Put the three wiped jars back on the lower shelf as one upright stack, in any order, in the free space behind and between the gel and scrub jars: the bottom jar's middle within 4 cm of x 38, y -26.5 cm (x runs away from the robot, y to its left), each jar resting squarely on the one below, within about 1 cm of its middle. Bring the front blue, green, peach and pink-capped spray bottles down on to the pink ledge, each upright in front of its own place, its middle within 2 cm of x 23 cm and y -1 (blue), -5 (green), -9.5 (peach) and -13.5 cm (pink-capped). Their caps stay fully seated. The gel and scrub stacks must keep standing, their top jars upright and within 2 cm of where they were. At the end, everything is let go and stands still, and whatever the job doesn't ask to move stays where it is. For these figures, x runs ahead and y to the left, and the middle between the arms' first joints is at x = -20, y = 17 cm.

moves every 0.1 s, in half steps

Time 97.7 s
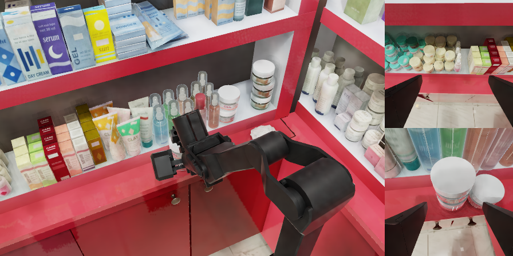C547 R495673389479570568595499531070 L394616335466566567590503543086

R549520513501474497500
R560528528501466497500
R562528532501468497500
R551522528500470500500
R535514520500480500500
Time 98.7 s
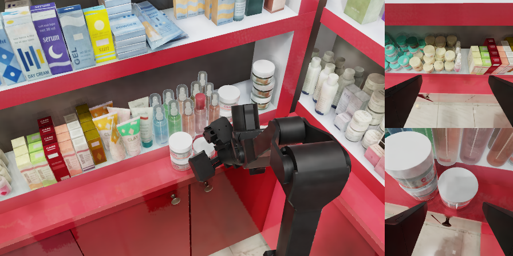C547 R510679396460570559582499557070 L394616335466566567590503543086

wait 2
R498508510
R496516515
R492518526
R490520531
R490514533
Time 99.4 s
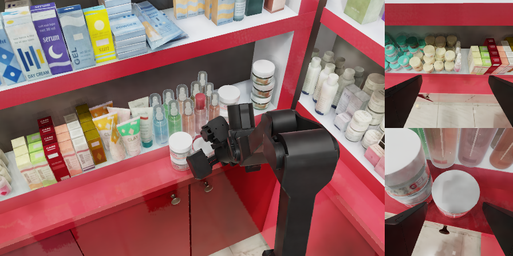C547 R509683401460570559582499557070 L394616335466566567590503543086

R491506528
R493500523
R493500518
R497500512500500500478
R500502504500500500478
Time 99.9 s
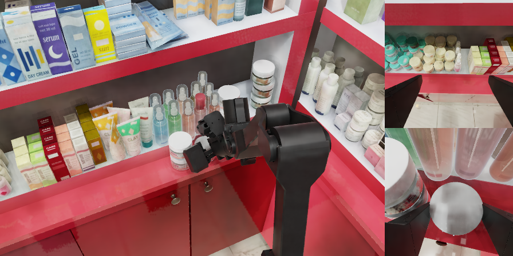C547 R507684406460570559582499557056 L394616335466566567590503543086

R500502500500500500491
R502502499500500500493
R501504497500500500493
R503504497500500500493
R505490491
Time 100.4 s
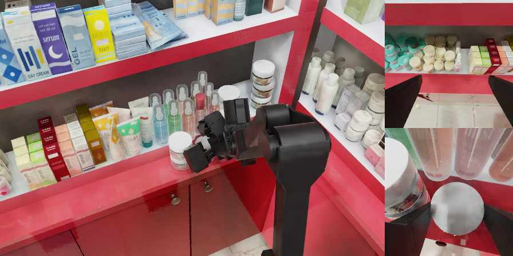C547 R507683406460570559582499557055 L394616335466566567590503543086

R510474487
R508438488500504500490
R505410491500508500490
R502402495500510500490
R504404498500512500504
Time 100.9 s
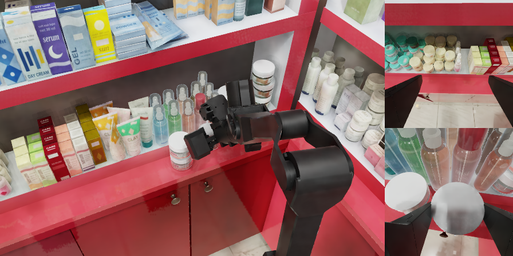C547 R509666403463570561585499553055 L394616335466566567590503543086

R502432499502508499500
R502454499
R500480500500502500490
R501490502
hold
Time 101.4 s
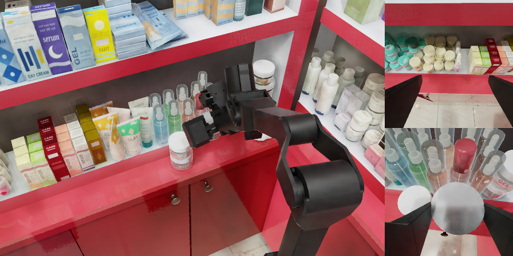C547 R509658403466571562587498550054 L394616335466566567590503543086

R501498502501500502504
hold
R489500496500502500500
R478500490500504500490
R454498479501508502490
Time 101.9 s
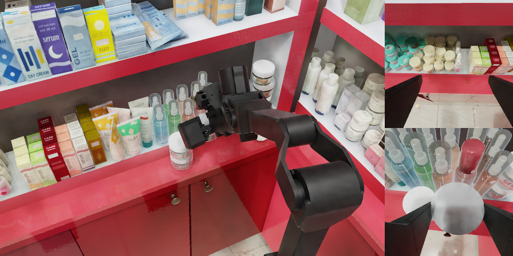C547 R506658402466570563587499548055 L394616335466566567590503543086

R437498471501512502504
R432498475501510502500
R441498485501510502500
R451502502501504502490
R458504514
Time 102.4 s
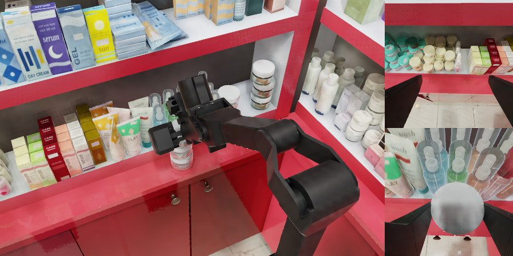C547 R491658398470570565591499542055 L394616335466566567590503543086

R478510514
R492516506500500500504
R499512503500502500516
R501504502500500500516
R501500502500500500510
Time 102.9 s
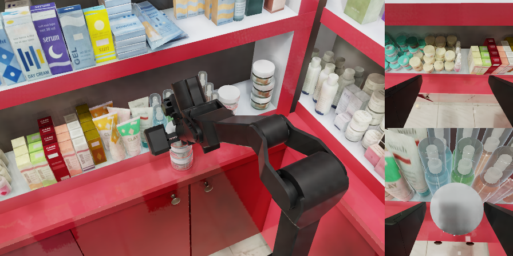C547 R489661399471570565591499542072 L394616335466566567590503543086

hold
hold
hold
R505498487
R512500473
R521502454
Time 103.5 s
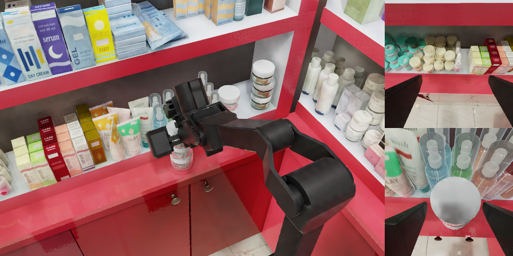C547 R491660396471570565591499542070 L394616335466566567590503543086

R529502441
R522514455508502503500
R511526475516502506500
R504552494528504514500
R501566502539506518500
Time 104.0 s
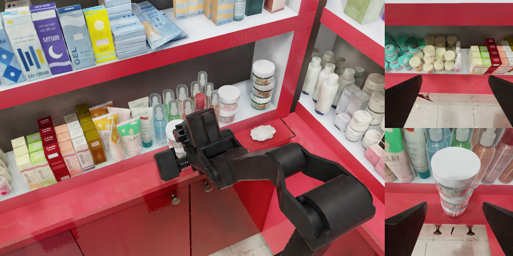C547 R494668389468558575591499540070 L394616335466566567590503543086

R500574504541508519500
R500568504540508517500
R501548502530506513500
R500530500519504509500
R498514501508502503500
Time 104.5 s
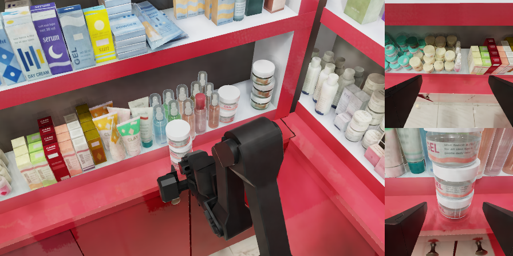C547 R494681390467532588593499536070 L394616335466566567590503543086

R501508497
hold
hold
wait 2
R497504512
R493506523503500501500
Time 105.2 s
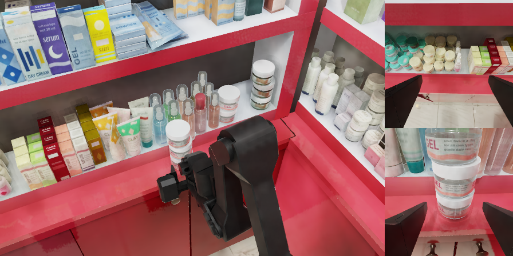C547 R494682392467532589594499535070 L394616335466566567590503543086

R488506533505500502500
R486506537506500504500
R487504534505500502500
R489500529505500502500
R493500514503498501478
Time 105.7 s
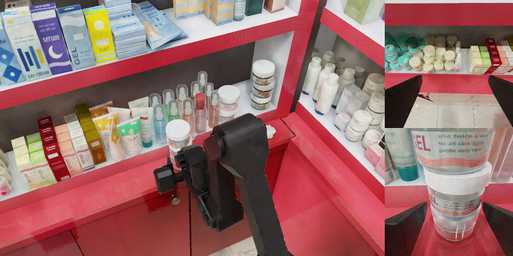C547 R491683399467528590594500535064 L394616335466566567590503543086

R498502505500498500478
R500502500500500500490
R500500500500500500492
R500500500500500500492
R498500501500500500492
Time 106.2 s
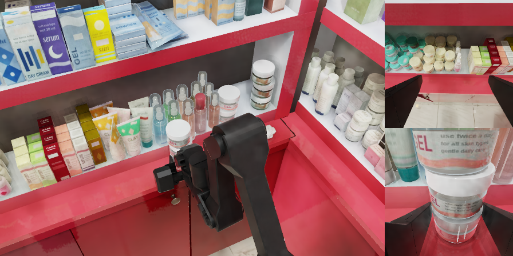C547 R490683399466527590593500536056 L394616335466566567590503543086

R500502500
hold
R504494494
R506488489
R515482485
R522476490
R542474501502504499490
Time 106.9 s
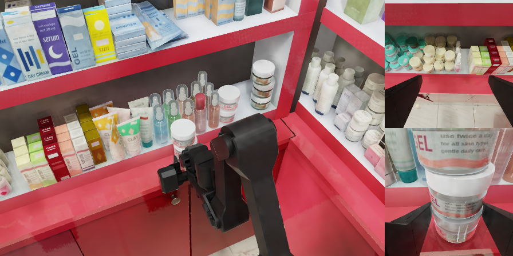C547 R495680397467528590594500535056 L394616335466566567590503543086

R555472511502506499490
R577474525502508499490
R587474534500508500490
R595474541502508499490
R596476545502508499490
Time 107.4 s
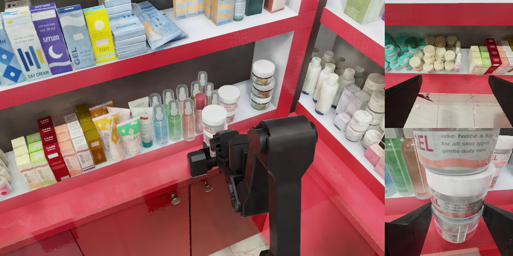C547 R513675403473529592596500528055 L394616335466566567590503543086

R595478548503508501504
R595480548503508501500
R592480545502508499490
R589480544502508499490
R567482543
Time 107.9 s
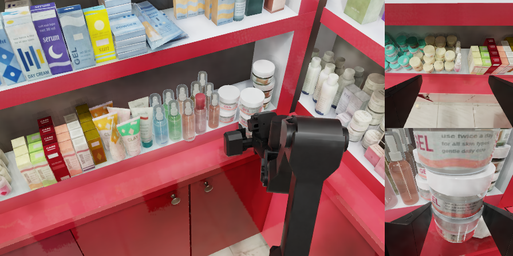C547 R538670416480528594598500520055 L394616335466566567590503543086

R546484541502500499504
R518492542500496500500
R501494543502494499490
R492496536
R492494527502496499490
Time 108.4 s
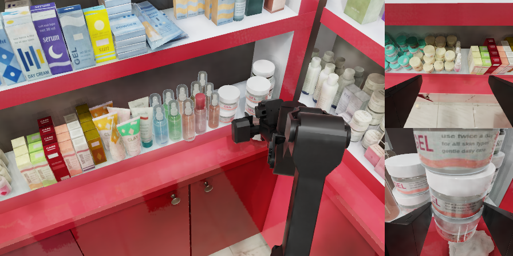C547 R541669425478528593597500523055 L394616335466566567590503543086

R495496513500496500504
R496496506
R500498500500500500490
R500496500
hold
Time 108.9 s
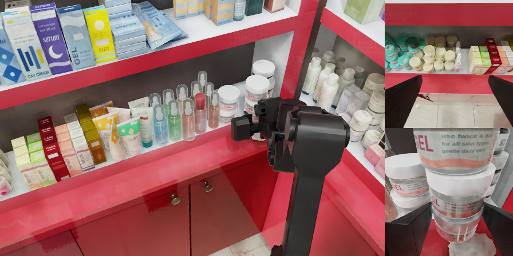C547 R541670426477528593597500524055 L394616335466566567590503543086

R498496501502500499504
R498496501
R500498500500500500490
hold
hold
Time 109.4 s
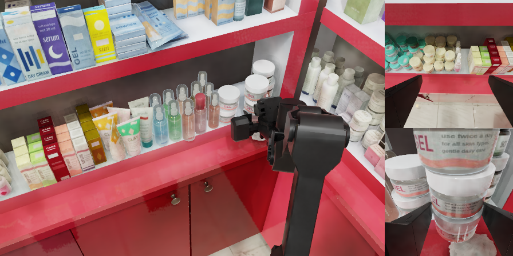C547 R541669426477528593597500524055 L394616335466566567590503543086

R500500500502500499504
hold
R500500500500500500490
hold
hold
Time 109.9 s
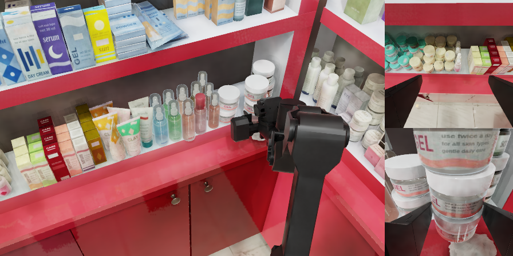C547 R541669426477528593597500524055 L394616335466566567590503543086

R501498502500500500504
hold
R500500500500500500490
hold
hold
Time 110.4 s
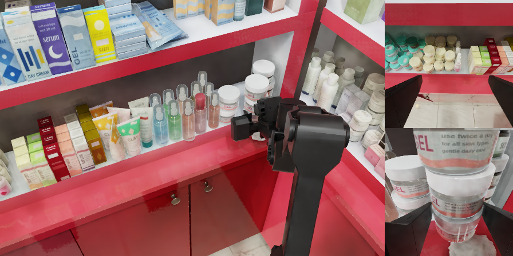C547 R541669426477528593597500524055 L394616335466566567590503543086

R498502505500498500504
R496500511
R491502519500496500490
R489504525
R489506525500496500490
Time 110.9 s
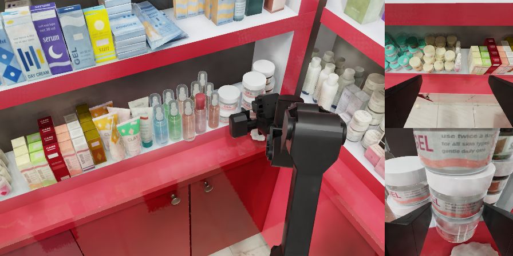C547 R539670430475528593596500526055 L394616335466566567590503543086

R492506521
R494506511502498499504
R496508506
R499508503500500500514
R501502502500500500509
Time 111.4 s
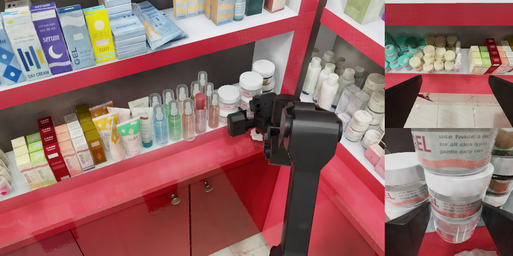C547 R538671432474527593596499527064 L394616335466566567590503543086

R500500500500500500505
hold
hold
hold
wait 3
R501500493503500501500
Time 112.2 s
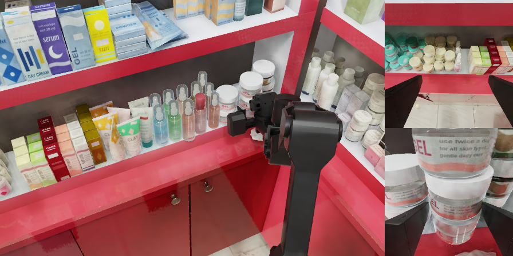C547 R538671432474527593596499528065 L394616335466566567590503543086

R504496485507502501500
R509494470512504503500
R513492459518506505500
R511494465515506504500
R507496475511504504500
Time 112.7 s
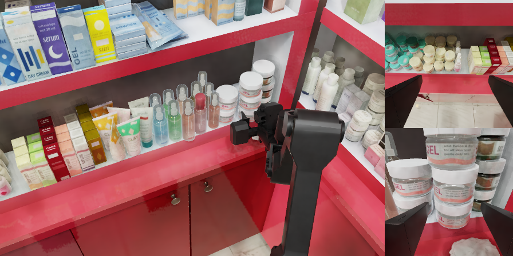C547 R540669426476516596597499524065 L394616335466566567590503543086

R504498489505502502460
R502502495501500502460
R502502499498500501466
R500502500500500500488
R500502500500500500506
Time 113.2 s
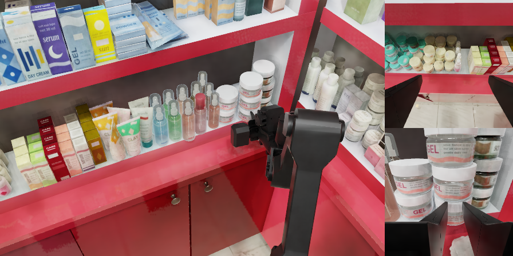C547 R541669424477514596597500524017 L394616335466566567590503543086

hold
hold
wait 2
R497500503
R495498509
R492498517504498500500
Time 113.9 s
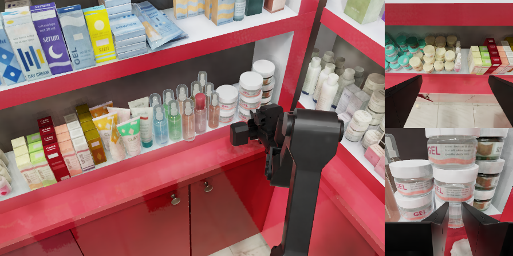C547 R540669425476513596597499524015 L394616335466566567590503543086

R489500520504496500500
R487500521505496502500
R485498522503496503500
R486500523503494501500
R487498525
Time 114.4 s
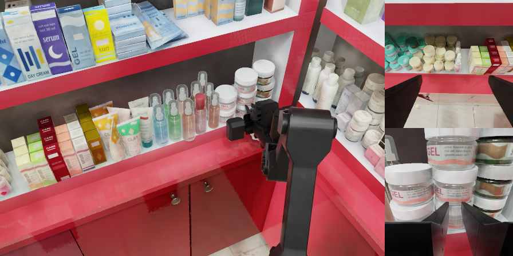C547 R537669431473510596596500527015 L394616335466566567590503543086

R488500527503496501500
R487502530
R488498533500496500500
R488500533
R492500532
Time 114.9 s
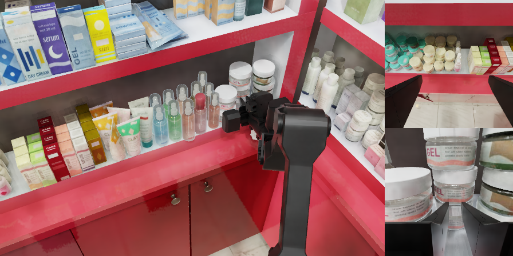C547 R534669439470509595595500530015 L394616335466566567590503543086

R492500532500498500500
R493500525
R496502517
R500502509
hold
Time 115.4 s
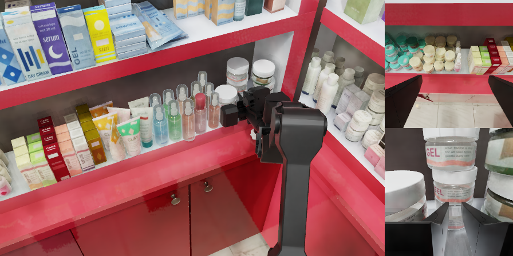C547 R533669443469509595595500531015 L394616335466566567590503543086

hold
hold
R503502488
R507500475497502499500
R515500445493506499500
R525496423492508497500
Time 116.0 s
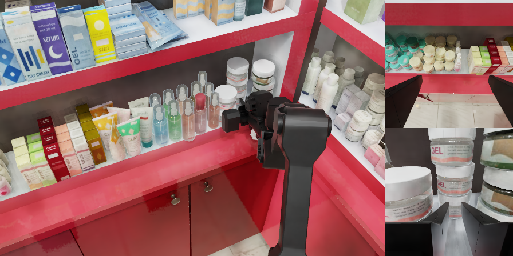C547 R535669436472513595596500529015 L394616335466566567590503543086

R518492416490508498500
R505486421490506498500
R474472426490502498519
R453460429488500497519
R431452428487496495508
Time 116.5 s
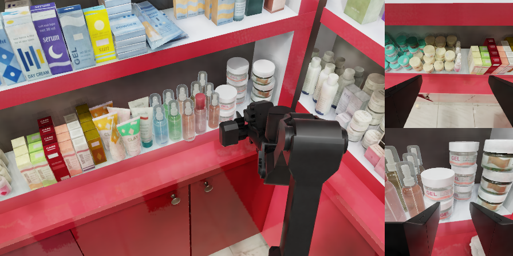C547 R530662417475522594597500526035 L394616335466566567590503543086

R420454426485492496500
R407462443488480497500
R399470459489472496500
R404478475494470496500
R412484484495470498500
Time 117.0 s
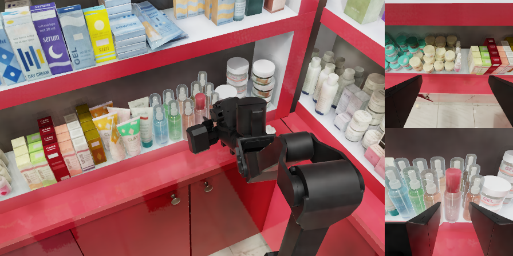C547 R508654405458532585590500544034 L394616335466566567590503543086

R440490492497478499500
R460492494499486498500
R483496496499494498500
R494498501
hold
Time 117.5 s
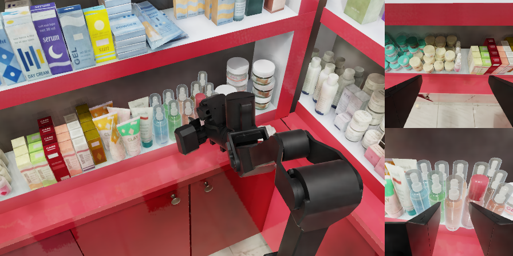C547 R501653404451533581586500552034 L394616335466566567590503543086

hold
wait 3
R491502510500502500500
R486504523500506500500
R481502530500506500500
R481500532
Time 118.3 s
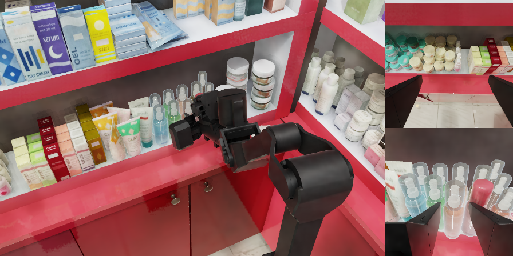C547 R498653409454534582587499549034 L394616335466566567590503543086

R484500529
R484500524
R490500513501500502484
R498500505501502502484
R500500500500500500493
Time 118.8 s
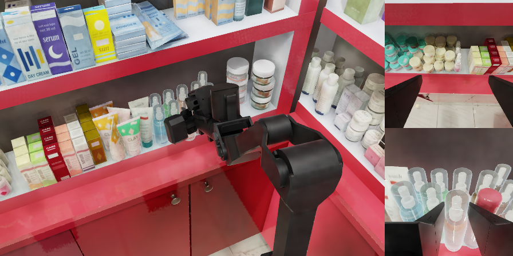C547 R495653413454533582587499549025 L394616335466566567590503543086

R500498500500500500494
R502492495500500500494
R505484491500500500494
R510486487500500500504
R515490485
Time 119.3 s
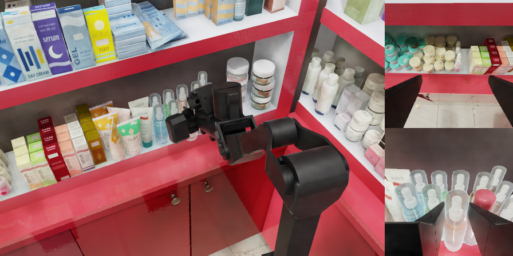C547 R497651411454534582587500549025 L394616335466566567590503543086

R510496489
R502498495
hold
hold
hold
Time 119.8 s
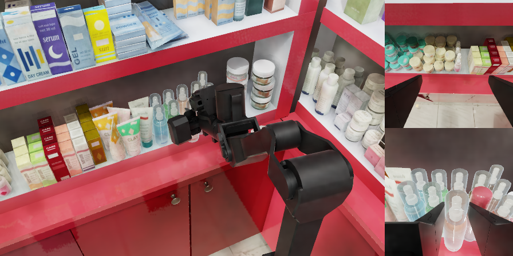C547 R498651410454534582587500549025 L394616335466566567590503543086

hold
R504498498500508500500
R507498497500516500500
R512504484501522502500
R518508472501526502500
R515530474500520500500
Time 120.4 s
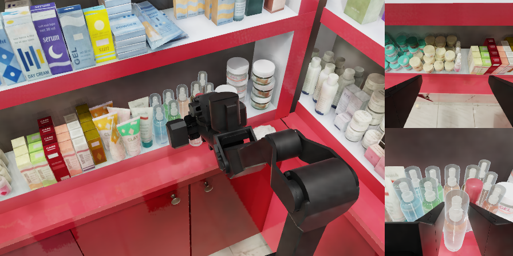C547 R500653406467533589594499535025 L394616335466566567590503543086

R510546483500512500500
R505552491
R502550495
R501540497
R501530497
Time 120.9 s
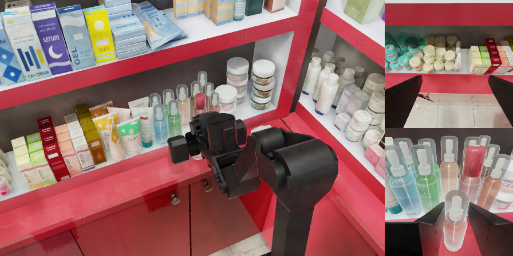C547 R501664404470533590595499532025 L394616335466566567590503543086

R500514500498500501514
R500504500500500500512
R500500500500498500507
hold
hold
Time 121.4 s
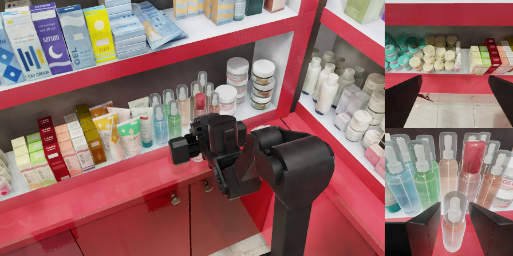C547 R501664404470533590595499532035 L394616335466566567590503543086

hold
hold
hold
R502490495
R502480490
R506460493
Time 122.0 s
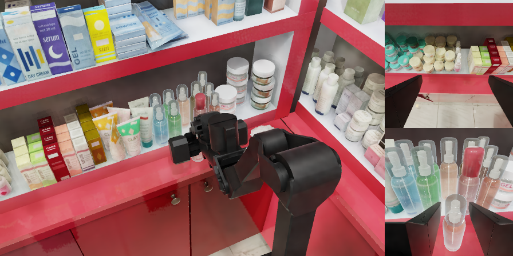C547 R502661403470533589595499532035 L394616335466566567590503543086

R508448494
R514450516
R519462533
R522478536
R521492528500498500500
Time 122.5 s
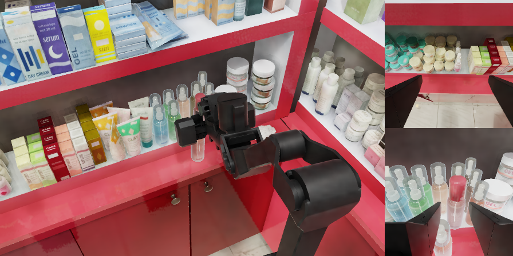C547 R506652408470533589595500532035 L394616335466566567590503543086

R511498515
R502500505
hold
hold
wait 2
R496502515
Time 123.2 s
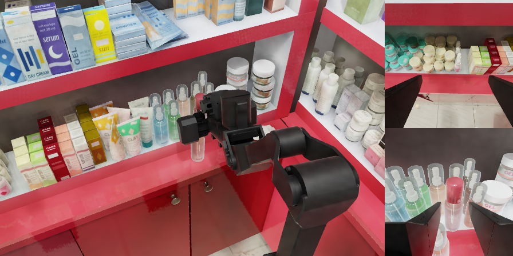C547 R506652409469533589594500533035 L394616335466566567590503543086

R491504528
R489502535
R489502535
R488500532
R490498526
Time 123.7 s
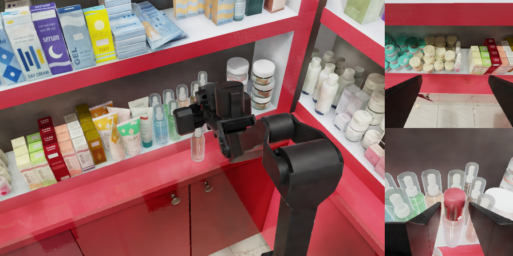C547 R504653418469533589594499533035 L394616335466566567590503543086

R495500513500500500484
R498502505500500500484
R500502500500500500492
R500502500500500500494
R502494495500500500494
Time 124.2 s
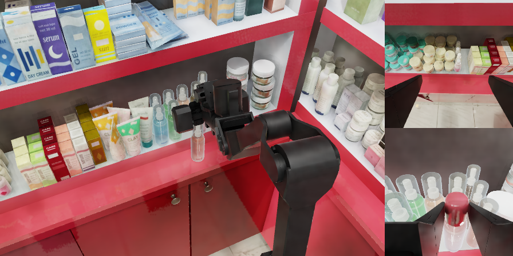C547 R503653419469533589594499533025 L394616335466566567590503543086

R505486491500500500494
R512486488500500500504
R516490486
R510496489
R502498495
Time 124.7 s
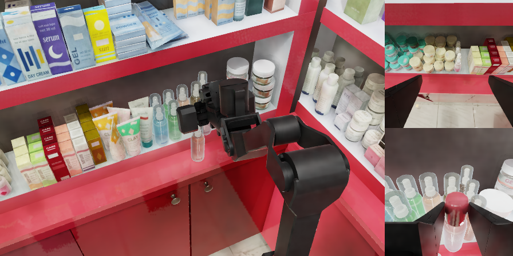C547 R506651416469533589595500533025 L394616335466566567590503543086

hold
hold
hold
R508500492
R519500483500498500500
R524508470499494498500
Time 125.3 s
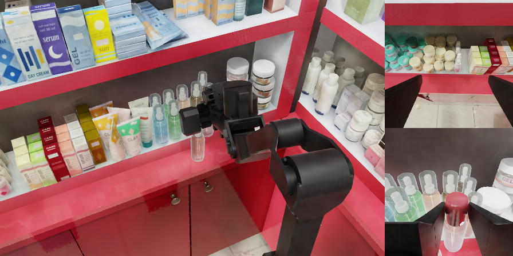C547 R508651414468533589594500534025 L394616335466566567590503543086

R528510464501494497500
R518534472
R511550484
R503554492
R502548495
